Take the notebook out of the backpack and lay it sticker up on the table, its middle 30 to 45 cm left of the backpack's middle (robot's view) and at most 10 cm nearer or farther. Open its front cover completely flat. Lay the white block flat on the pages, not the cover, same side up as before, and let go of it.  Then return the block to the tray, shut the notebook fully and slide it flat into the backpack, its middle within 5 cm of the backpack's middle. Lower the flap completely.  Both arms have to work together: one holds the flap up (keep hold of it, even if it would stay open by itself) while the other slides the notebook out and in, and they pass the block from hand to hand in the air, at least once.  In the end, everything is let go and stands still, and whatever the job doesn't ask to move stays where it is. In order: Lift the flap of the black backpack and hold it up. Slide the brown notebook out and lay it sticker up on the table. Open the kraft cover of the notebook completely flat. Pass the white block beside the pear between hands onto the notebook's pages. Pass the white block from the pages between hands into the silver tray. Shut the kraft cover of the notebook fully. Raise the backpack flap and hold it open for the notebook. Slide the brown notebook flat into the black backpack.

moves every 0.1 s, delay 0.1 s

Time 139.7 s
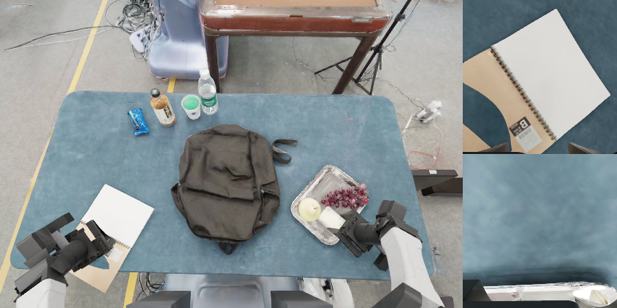C566 R587715276484598513430498429055 L400699255495589545583478552074

L501492467506477492500
L500492467507477492500
L500492470507479493500
L501493475507482493500
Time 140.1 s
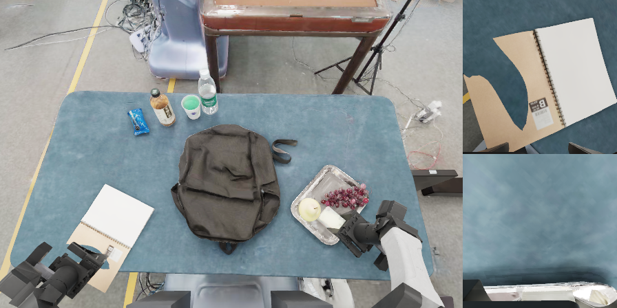C566 R587715276484598513430498429055 L398697242487587547563470572074

L502494481506487494500
L503496491505493496500
L503496493504494497500
L503496493504495497500
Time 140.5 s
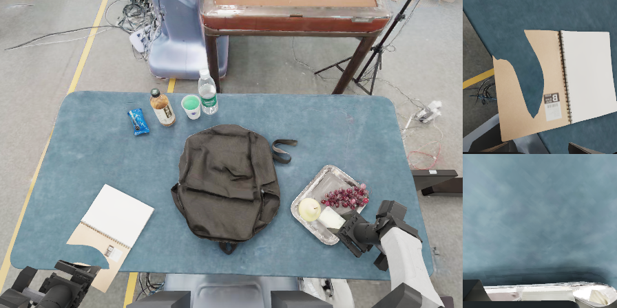C566 R587715276484598513430498429055 L398695235483586549549464580074

L502496491504494497500
L502497493504495498500
L503497494503496499500
L503497494503497498500
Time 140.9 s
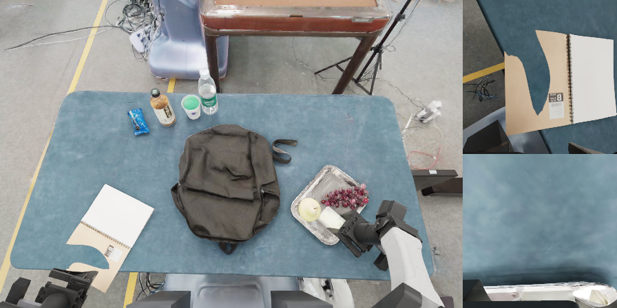C566 R587715276484598513430498429055 L397695232481585549541462583074

L502497494503496498500
L502498496503497499500
L502498499
L503498501
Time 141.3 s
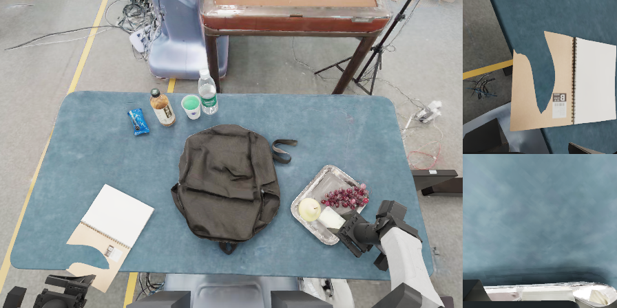C566 R587715276484598513430498429055 L397694229479585549536460585074

L503499501
L503499501
L503499501
L503499501
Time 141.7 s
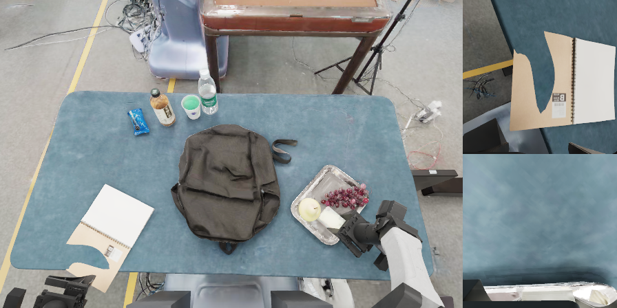C566 R587715276484598513430498429055 L397694229479585549535459584074

L502499501
hold
hold
hold
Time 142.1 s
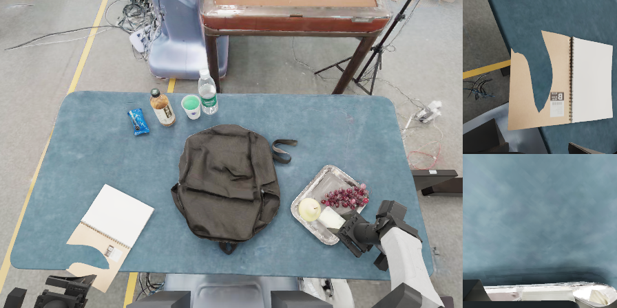C566 R587715276484598513430498429055 L398694229480584550536459583074

R500500500500500500520 L494510492505502495476
R500500500500500500520 L487520484511503490476
R500500500500500500516 L490520487510505490489
L493524493513508493509
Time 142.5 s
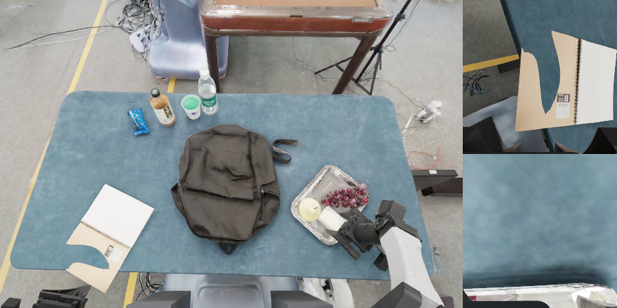C566 R586716276484598512430498429075 L395699224487583555528450582053

L491526496516508495500
L492524496512506495500
R503484498 L497525501510506498500
R505470496 L497527505509504501500
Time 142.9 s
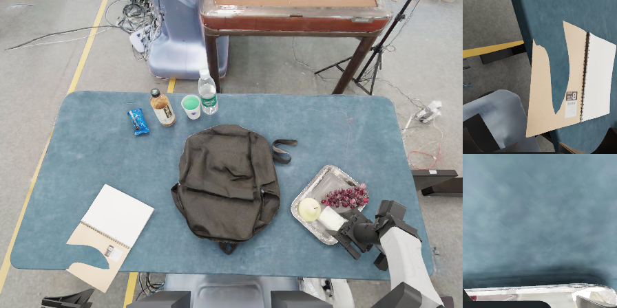C566 R586716276484598512430497429074 L393707223495575565529438573050

R504456496503499499500 L501529509507502499500
R504447499508498496500 L507527512506501497500
R505454500509498496500 L505516510504501498500
R493462498513496496500 L507508513503501496500
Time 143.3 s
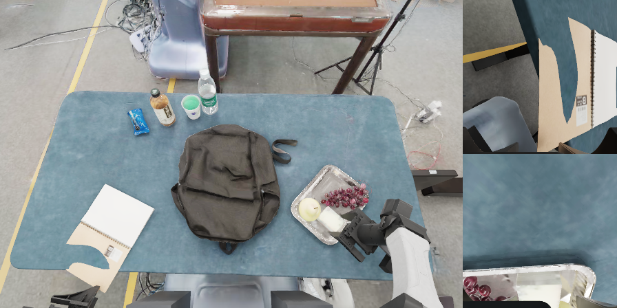C566 R585705274484598511431497428074 L394716225495571570531434569050

R479469494515493496500 L507503517502500497500
R471474489515493498500 L506502517
R463477488516491499500 L507496515500499497500
R458480489516489500500 L504490514
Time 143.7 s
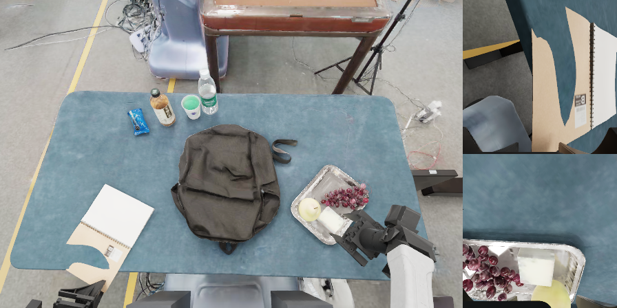C566 R582698272488597523434509426074 L396717228497570571531433567050

R460483489514490501500 L502490512
R460482489515490501500 L501487508
R458482488516490501500 L501484505
R461485488514490501500 L499483504
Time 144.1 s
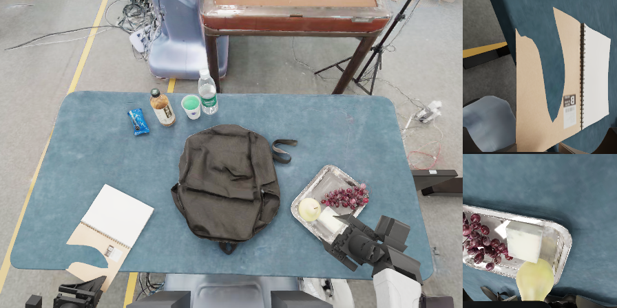C566 R569693269488592538443525421074 L398714231498570572529432567050

R460485489515490501500 L494479505
R458487489516490501500 L491474507500499504500
R463491488512492502500 L489476506500499504500
R462492488513493503500 L490473511499497506500
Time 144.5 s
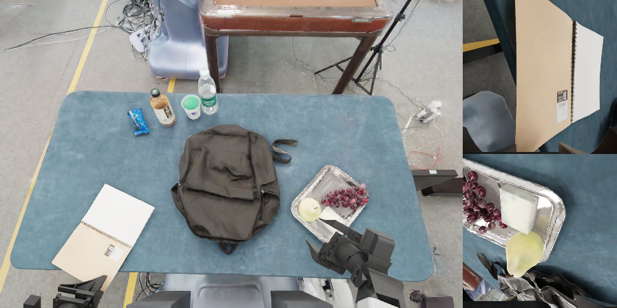C566 R558688267485585551454540421074 L399708232498570572528432567050

R460494490514492502500 L492469515499496507500
R465496489511494502500 L493471514499495507500
R466498489511494502500 L493470514499493506500
R465500491513495500500 L495469515498492506500
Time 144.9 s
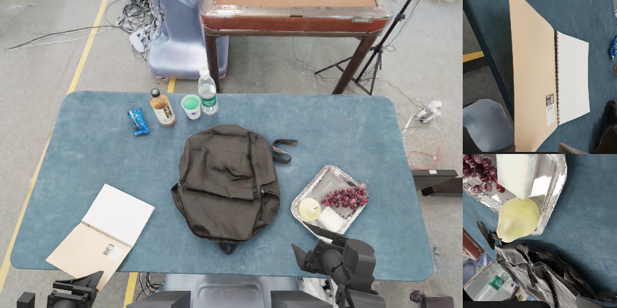C566 R546685265479575563463553424074 L400701236492569572532433567050

R472503490509496500500 L494472513498492506500
R473504491509497500500 L489473519494491509500
R471504493512497499500 L486476524490491511500
R476506492509497499500 L484479521491491510500
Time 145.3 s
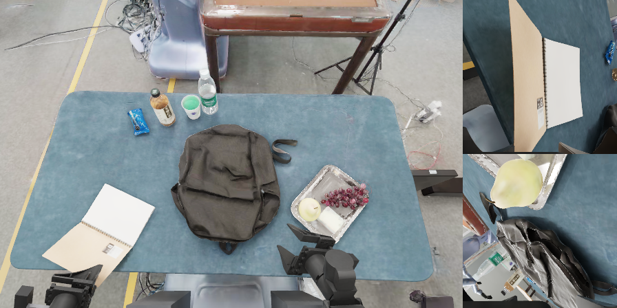C566 R535684263473566571470564429074 L401695241486570570535438570050

R477507492509498499500 L479480521489488513500
R474506494512498498500 L477482524487488515500
R478506494509498498500 L478483522489489514500
R480507495509499498500 L474484523488487515500
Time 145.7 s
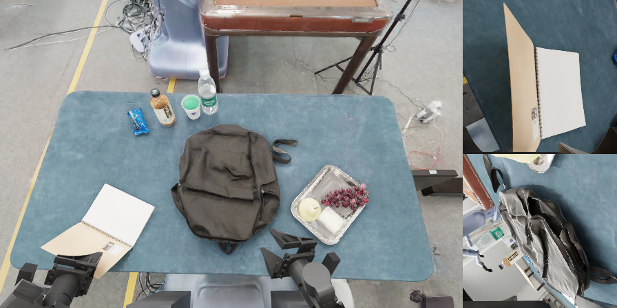C566 R522683261466555576478574437074 L400691248477576561541450576050

R476506496512498497500 L473485525487487517500
R480509495509498497500 L475484522490489516500
R483513496508499496500 L470486520491489516500
R484512497509499496500 L468488518492491516500
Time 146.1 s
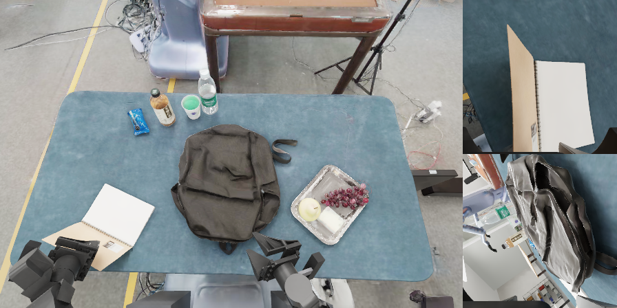C566 R512681260460541582482584449074 L395689255464580548542468585050

R482511496508498495500 L470489520492493515500
R490514496505499494500 L475488516495494513500
R498513498503500494500 L477488516496495512500
R504512498501501495500 L479488516497496511500
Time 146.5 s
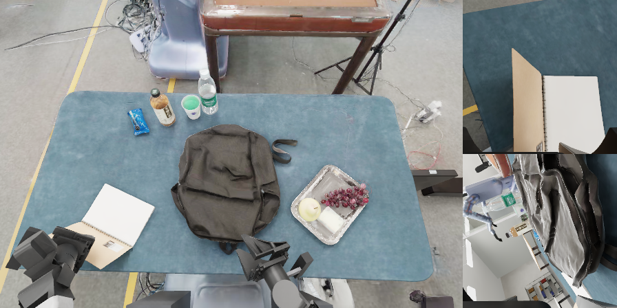C566 R505681259457535583484588455074 L390690258455580540542479588050

R504511498500501496500 L481488517497497510500
R504510497 L483488516498497510500
R503510497 L484488516498498509500
R503510496 L485488516498498509500
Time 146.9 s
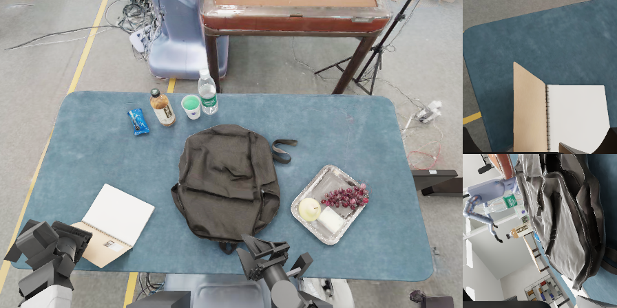C566 R506681259459535584485589456074 L386690261450579535541486590050

R502507497 L486488516498499509500
R501503498 L487489515499499508500
L489489513500499507500
L491489512501499506500
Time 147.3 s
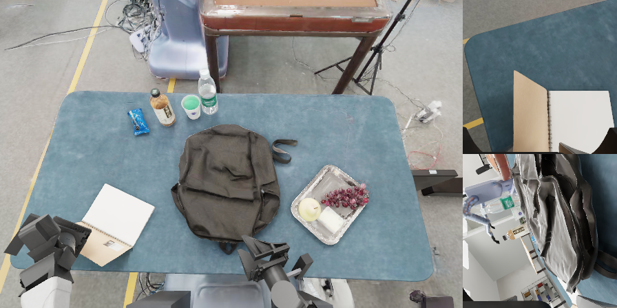C566 R506683259460536584487589456074 L384690262446578531541492591050

L493488511502500505500
L493488512502500504500
L494489512502500504500
L494489512502500504500
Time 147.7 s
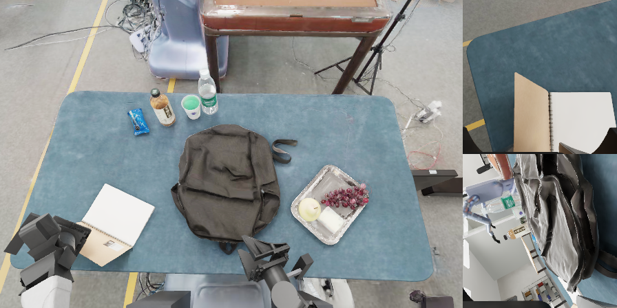C566 R506683258460536584487589456074 L383689263445578531541493591050

L496492508502500503500
L497495504
L498498502
L499499502
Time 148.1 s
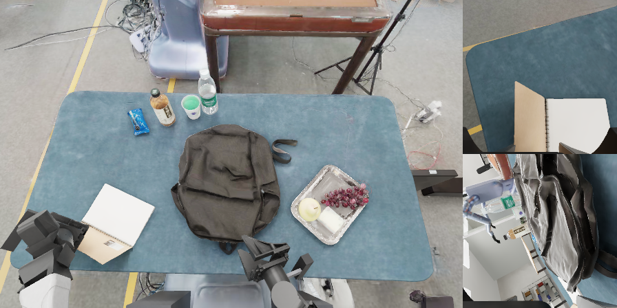C566 R506683258460536584487589456074 L382687265443576532541493591050

hold
hold
hold
R500501500500500500474 L501500500500500500460
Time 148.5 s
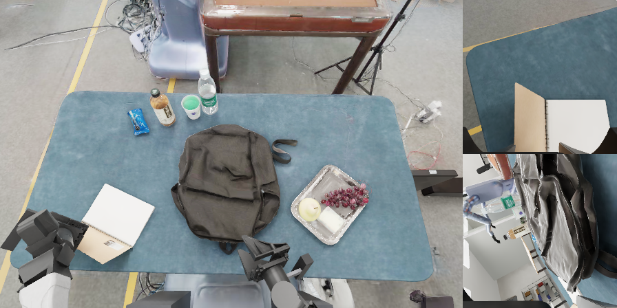C566 R506683258460536584487589456074 L382687265443576532541493591050

R500501500500500500474 L501500500500500500460
R500500500500500500487 L500500500500500500465
R500499500500500501508 L500500500500500500487
L500502498
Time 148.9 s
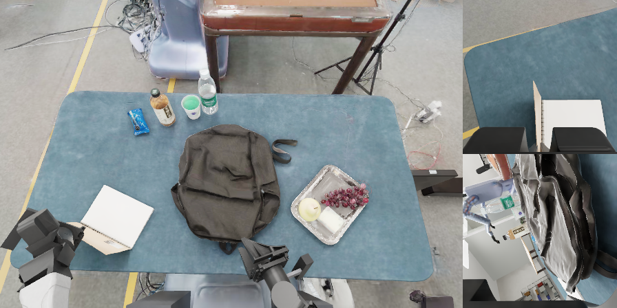C566 R506684258460536584488589456049 L382686266443575533541492591002

L500502497
L500502497
L500502498
L500502498
L500502498
L501501499
L502501501
L503500503500499499499
L503500505
L504499506
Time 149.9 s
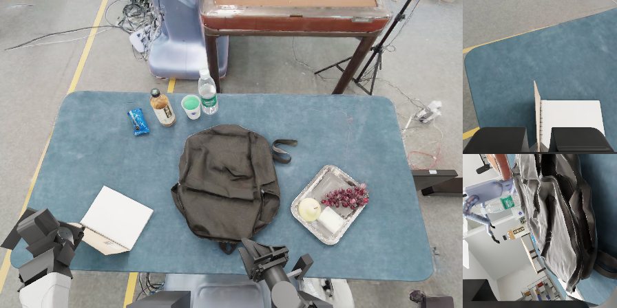C566 R506684258460536584488589456048 L382686266442575532541493591001

L505499507501498499499
L496498505501496499499
L488498503502494499499
L474498496501492499499
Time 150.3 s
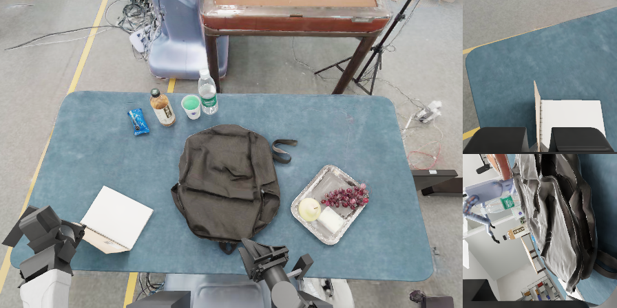C566 R506684258460536584488589456048 L382686267442575531541494591001

L464498490501490499499
L465498489500491500499
L464497488500493501499
L462497487499493501499
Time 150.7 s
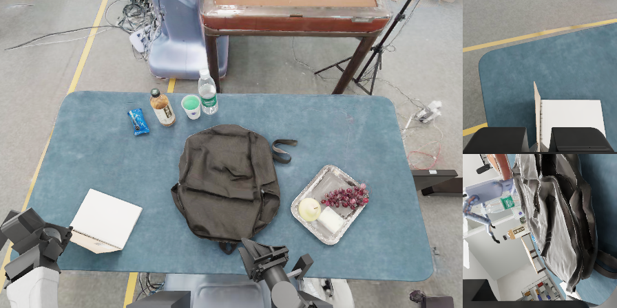C566 R506683258460536584487589456048 L373686263440576525532494595001

L465497488499494501499
R499508501 L465497486499494501499
R497515502 L464498483498494501499
R497519501 L468497486499494501499
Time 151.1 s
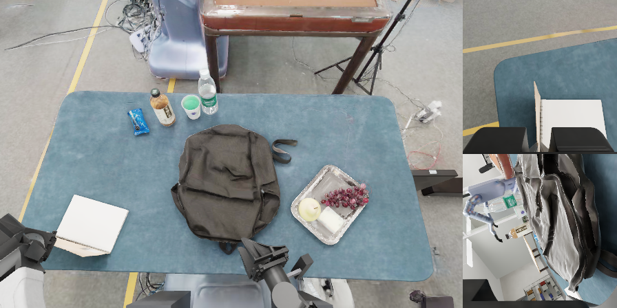C566 R506683259459533585485590458048 L361686258438576518524497597001

R498526500497500497500 L469497482499494502499
R496525501 L468497478498493502499
R497521500498500497500 L473498482499494501499
R497526500497500496500 L474498478498494501499
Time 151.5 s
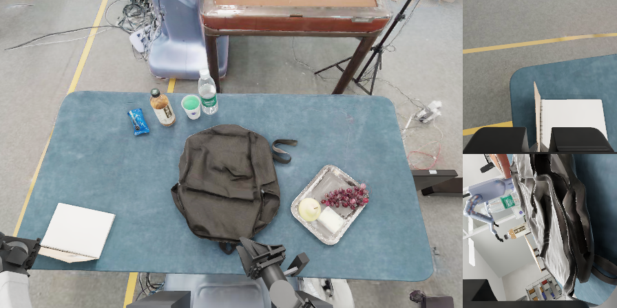C566 R505690259459534584486589457048 L353686251437576511516499599001

R496524501 L475498474498493501499
R498521501498500497500 L479498478498494501499
R501518499497501496500 L481498477498494502499
R501507500 L483499478498495501499
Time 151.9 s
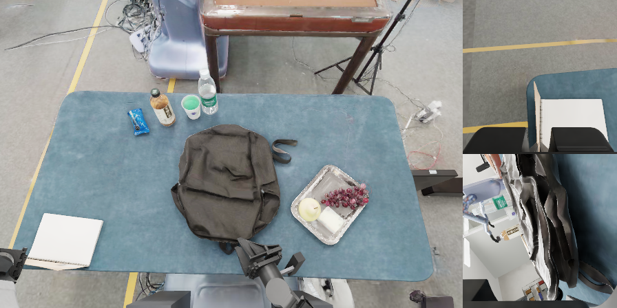C566 R504695259458535584487589456048 L348686245436576507511500599001

R500503501 L483499476498495501499
R500504501 L486499482498496501499
R500504501 L488499485498497501499
R500502501 L488499486498497501499
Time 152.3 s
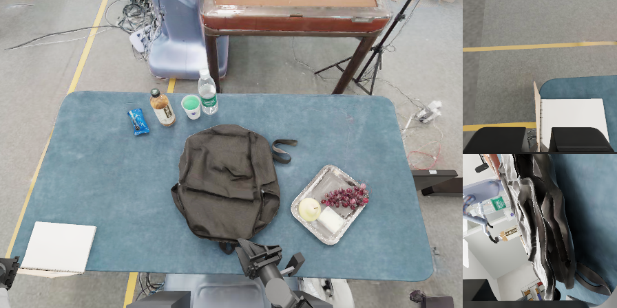C566 R504696259459536584487589456048 L345686239436576503507502600001

L488499485498496501499
L488499486498496501499
L489499487499497502499
L489499486499497502499
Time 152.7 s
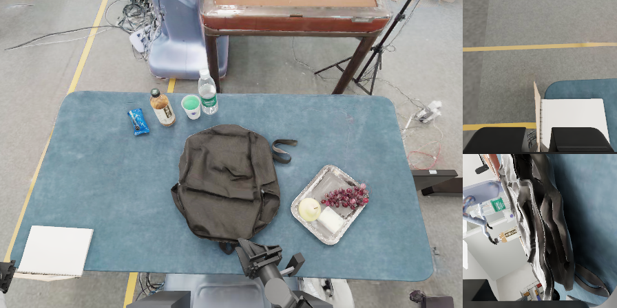C566 R504696259460536584487589456048 L343686236436576500504503600001

L489499486498496501499
L491500488499497501499
L492499492
L493499493
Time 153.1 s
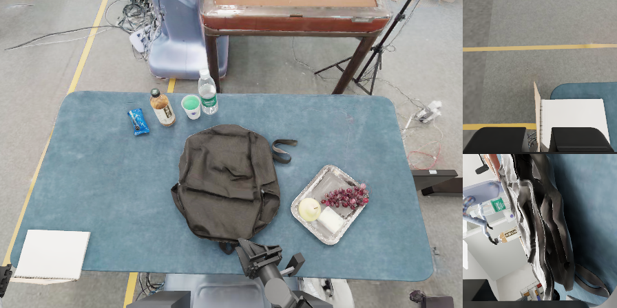C566 R504696259460536584487589456048 L342686234435576499503504600001

L494499494
L494499495
L494499495
L494499495
L495499496
L496499498
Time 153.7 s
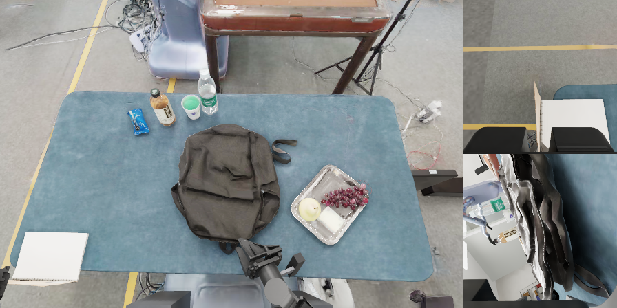C566 R504696259460536584488589456048 L341686232435576498501504600001

L498499499
hold
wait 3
L505499506491500501540
L511500511483500501540
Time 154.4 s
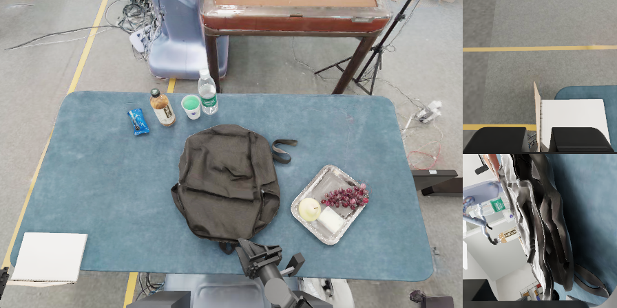C566 R504696259460536584488589456048 L340686232435576497501505600005

L517501519477501501540
L519502525475501501519
L515504527475500503500
L512505528475498504500
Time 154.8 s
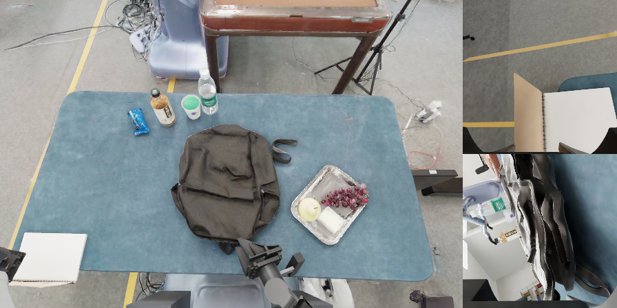C566 R504696259460536584488589456048 L344687237436574480504530595050

L512509531477498505500
L511511533478498506500
L512515533482498506500
L512518533486498506500
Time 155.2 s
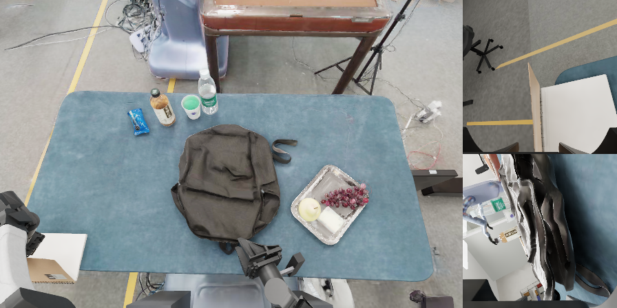C566 R504696259460536584487589456048 L347692247435565459505557582050

L511522530491498506500
L510525528495499505500
L511524526498499504500
L513522526
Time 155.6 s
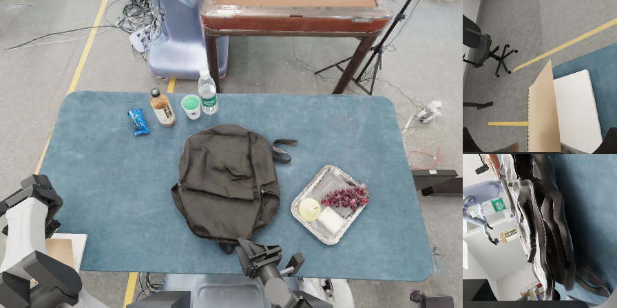C566 R504696259460536584487589456048 L348701256433555450502568573050

L514513527502504501500
L514506529503509500500
L512498521503516498500
L511495511502522495500
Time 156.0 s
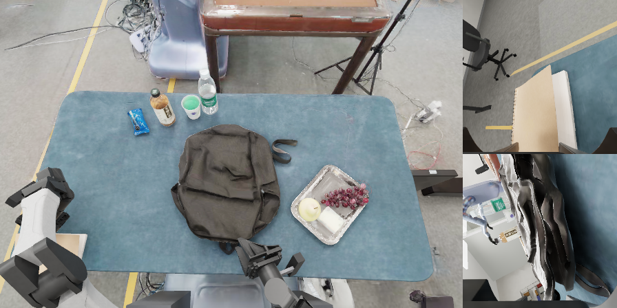C566 R504696259460536584487589456048 L349705265428554457503565576050

L514489497499526492500
L515483495498529491500
L514483496498531491500
L514489495496532490500
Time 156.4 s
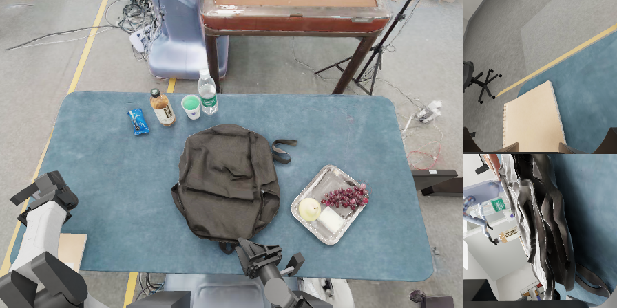C566 R504696259460536584487589456048 L349702266420555474518562577050

L515495495495533489500
L513497495496533489500
L512498495497533490500
L512497497499534492500
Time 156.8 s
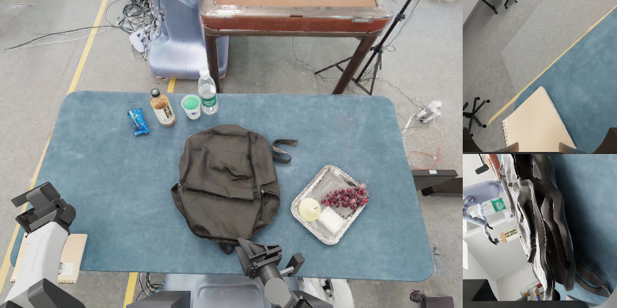C566 R504696259460536584487589456048 L349699265419558496540561569050

L514498495498535494500
L515500493497535495500
L516503489496535498500
L517504487496535501500
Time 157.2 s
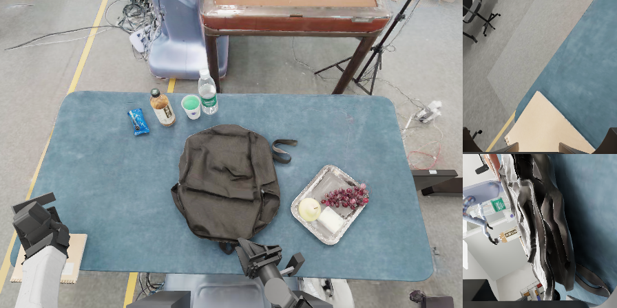C566 R504696259460536584487589456048 L349696261421559519558560555050

L518506483495534503500
L519507481494534505500
L519507480494533507500
L519508480494533509500
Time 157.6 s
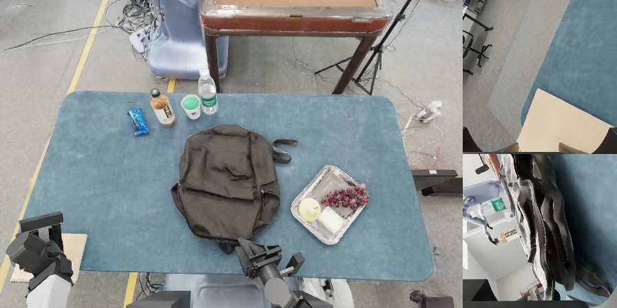C566 R504696259460536584487589456048 L350696252424554537565566537050

L519508481494533509500
L521508483494534509500
L521507485494535510500
L522506487495536511500
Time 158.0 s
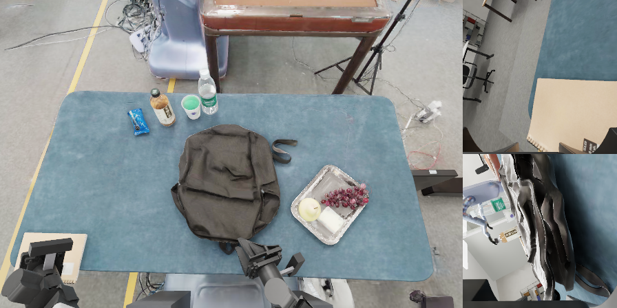C566 R504696259460536584487589456048 L351697241429549550564575517050

L523506489496536511500
L524506491497537512500
L525507493498537513500
L526510494498538513500
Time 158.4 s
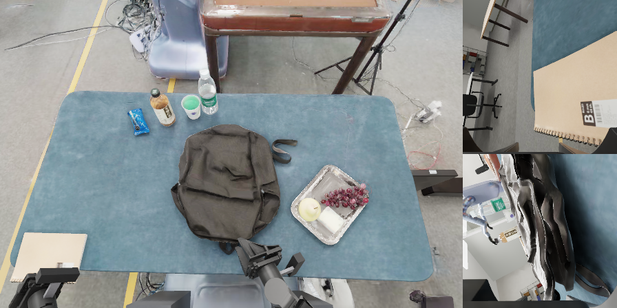C566 R504696259460536584487589456048 L352698229437546563557582497050

L527520501500534514500
L526526508503530514500
L527528512504525511500
L527526513505519506500
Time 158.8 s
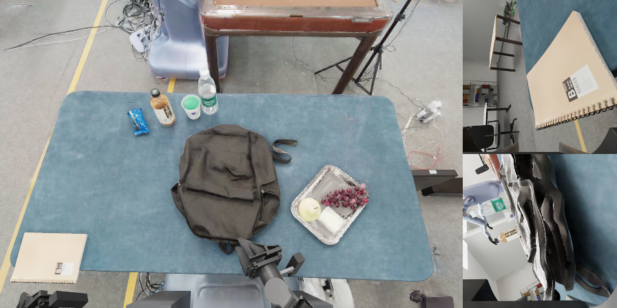C566 R504696259460536584487589456048 L353704223446540575541589482050

L523519513506514505500
L522517512506511502500
L522518511505509499500
L521516510505507498500
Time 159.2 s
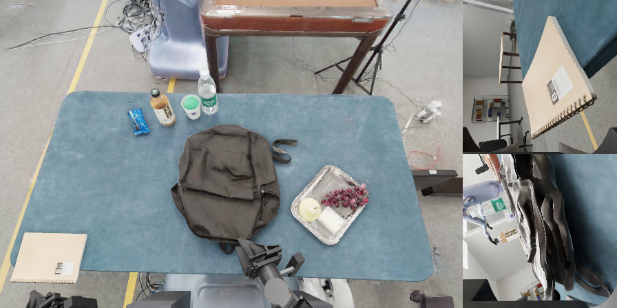C566 R504696259460536584487589456048 L354710224451533581530593480050

L519514509505506498500
L519514508505506497500
L519514508504506497500
L518511508504505497500
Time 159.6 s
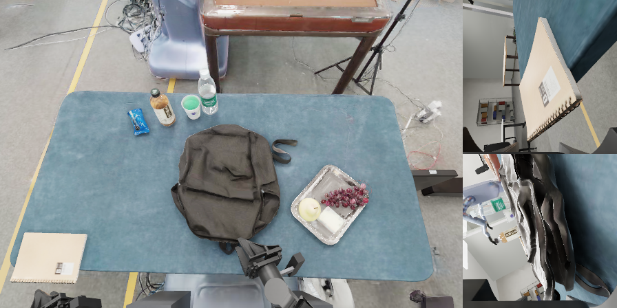C566 R504696259460536584487589456048 L354713224451530582527594481050

L518507509504505497500
L518505508504505496500
L518504508504505495500
L517503508503504495500
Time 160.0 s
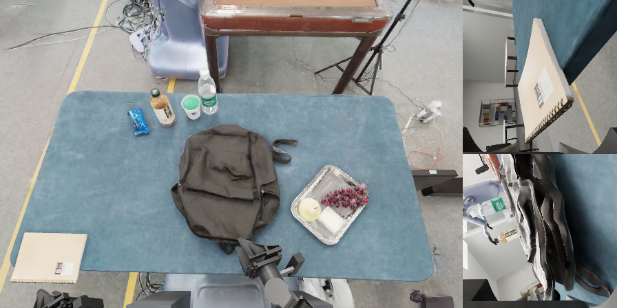C566 R504696259460536584487589456048 L355714224451530582526595481050

L517504508503504495500
L513501507503504497500
L507498505502503499500
L504498503
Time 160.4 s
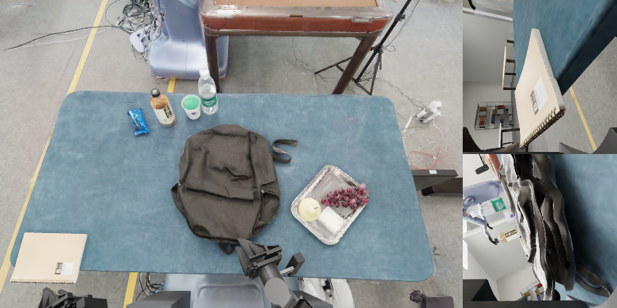C566 R504696259460536584487589456048 L358715226455529584529594483050

L502498502
L500498501
L499499500
hold
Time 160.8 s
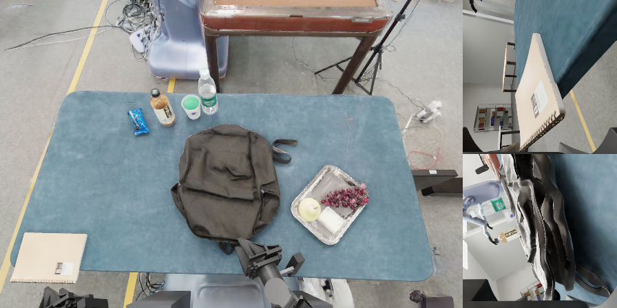C566 R504696259460536584487589456048 L359715226455529585529594483050

hold
R498503506 L496501506498501503500
R495505511 L494503512497502506500
R494506514 L493508515496502506500
R495504514 L494515512495500502500
R497503513 L492514508495499501500
